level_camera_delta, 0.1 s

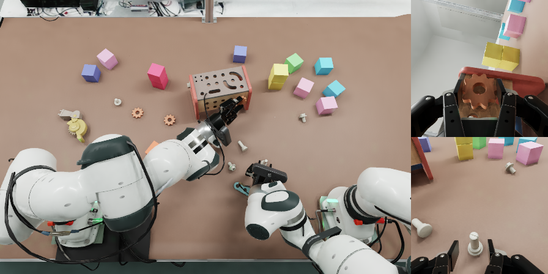R 243 995 243, 26 63 73, 94 0 -33, 45. L 145 926 498, 76 -8 64, 20 97 -12, 51. Camera 1040, 0 94 35, 100 0 0

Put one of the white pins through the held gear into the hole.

R503508507498499501499 L500500500500500500460
